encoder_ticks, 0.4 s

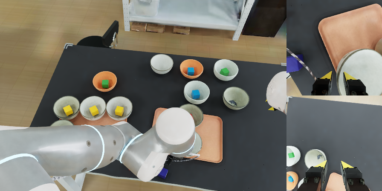R joints 70 -40 -80 112 3 44 69, 648 -433 177, 25 6 -97, -93 -25 -26, 25. L joints -58 -71 37 108 -2 69 -98, 459 -116 54, 24 -12 -96, 88 -40 27, 25. Camera 89 -15 940, 57 7 -82, 13 -99 0
2849,1589,1138,3317,2080,2549,2828,25,1382,1241,2465,3272,2026,2832,931,25

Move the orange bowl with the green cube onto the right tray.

2849,1589,1138,3317,2080,2549,2828,25,1374,1248,2468,3273,2030,2819,933,25
